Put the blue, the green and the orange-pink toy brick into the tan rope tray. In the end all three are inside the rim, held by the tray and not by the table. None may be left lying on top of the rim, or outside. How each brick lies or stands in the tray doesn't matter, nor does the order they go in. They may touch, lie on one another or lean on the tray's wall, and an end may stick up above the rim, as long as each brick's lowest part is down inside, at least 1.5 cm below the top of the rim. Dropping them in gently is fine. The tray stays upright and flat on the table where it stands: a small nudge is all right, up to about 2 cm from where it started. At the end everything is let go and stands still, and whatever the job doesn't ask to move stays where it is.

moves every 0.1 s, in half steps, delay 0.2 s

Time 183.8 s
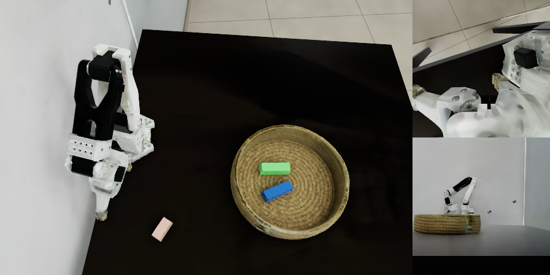C563 R459637296508596528532471590089

R495494485473500509480
R495496485473500509486
R496498490485500505491
R497498492489500504486
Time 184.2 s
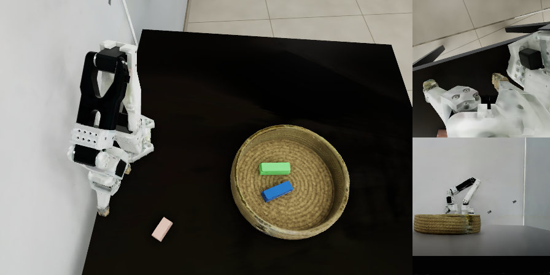C563 R458637294505599516533483593075

R496496489481500505487
R497496492485500505491
R497498492494500501486
R496500487498500500488
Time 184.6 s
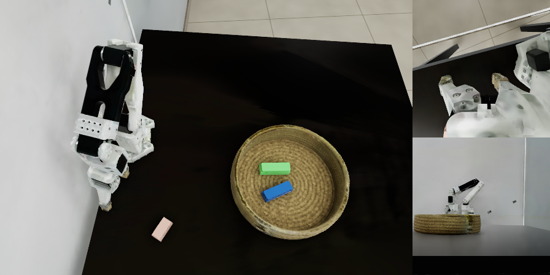C563 R457636291501600502534498594055

R496500490500500500492
R499498494
hold
hold
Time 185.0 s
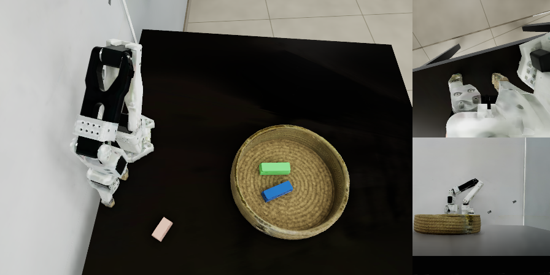C563 R457636291501600502534498594042

hold
R499500496500500500495
R499500494500500500495
R497498494498500500493
R497498494498500500493
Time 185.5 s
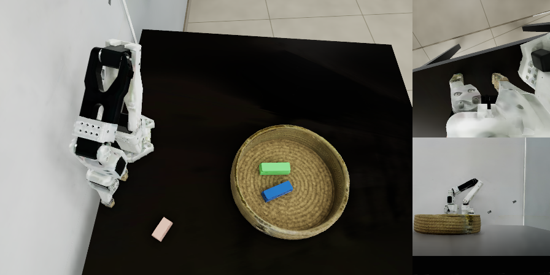C563 R457636290501600502534498594040

R497500494500500500493
R500500498500500500493
R500500498498500500493
R498500498498500500493
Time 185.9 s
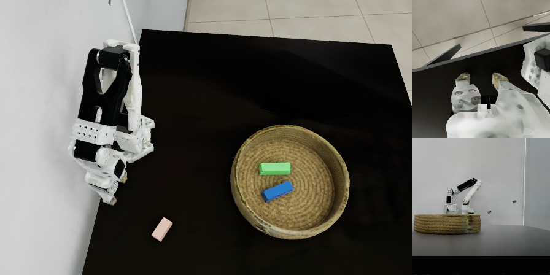C563 R457636289501600502534498594032

R500500500500500500493
R500498500500500500493
R500498500500500500493
R500500500500500500493
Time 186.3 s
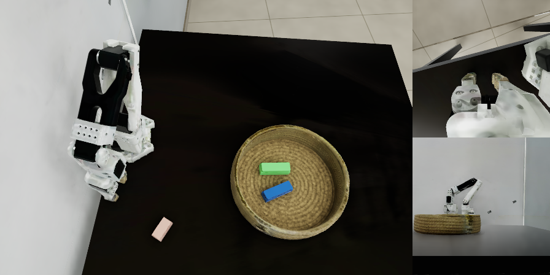C563 R457636289500600501534499594022

R500500500500500500493
R500500500500500500494
R500500500500500500495
hold
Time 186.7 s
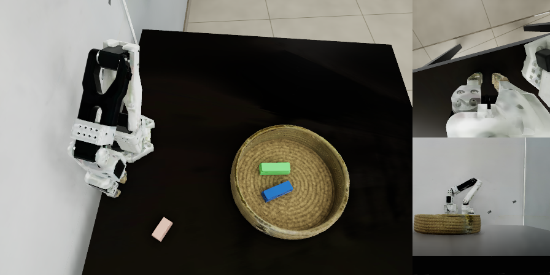C563 R457636289500600501534499594012

hold
hold
hold
hold
